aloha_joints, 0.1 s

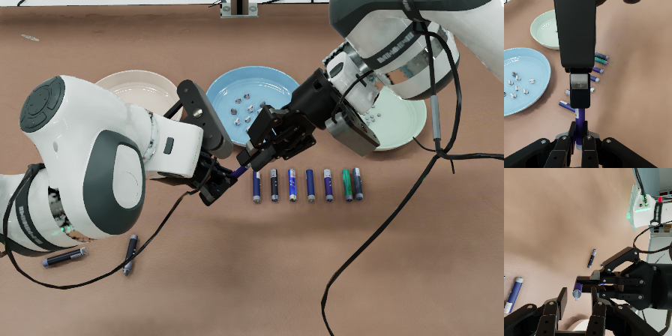R joints 42 37 -13 -98 72 115 142, 481 -14 141, -34 73 -60, -25 54 80, 35. L joints -18 29 -33 -124 -42 184 65, 465 25 116, 25 -55 -80, -91 -42 0, 12. Camera -8 -2 854, 55 -1 -83, -1 -100 1
[-0.313, 0.508, -0.577, -2.167, -0.734, 3.209, 1.132, 0.13, 0.726, 0.643, -0.218, -1.710, 1.265, 2.010, 2.471, 0.40]

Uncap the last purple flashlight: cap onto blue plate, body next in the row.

[-0.322, 0.496, -0.566, -2.176, -0.737, 3.208, 1.123, 0.00, 0.728, 0.640, -0.223, -1.712, 1.262, 2.009, 2.472, 0.40]
